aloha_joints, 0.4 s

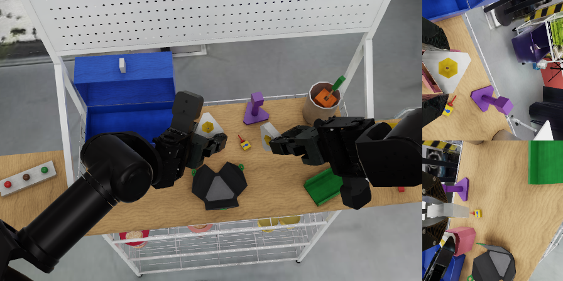R joints -115 -49 127 -105 54 -27 20, 545 -130 241, 49 36 -79, -46 88 12, 19. L joints -64 31 -69 -87 89 45 28, 616 14 173, 59 -40 -70, -51 -86 7, 58. Camera 146 60 1100, 43 -5 -90, -11 -99 0
[-1.111, 0.548, -1.210, -1.510, 1.562, 0.778, 0.490, 0.62, -2.008, -0.856, 2.213, -1.841, 0.948, -0.466, 0.341, 0.20]

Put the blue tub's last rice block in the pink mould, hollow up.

[-1.100, 0.556, -1.215, -1.516, 1.550, 0.765, 0.482, 0.46, -2.008, -0.856, 2.213, -1.841, 0.948, -0.466, 0.341, 0.10]
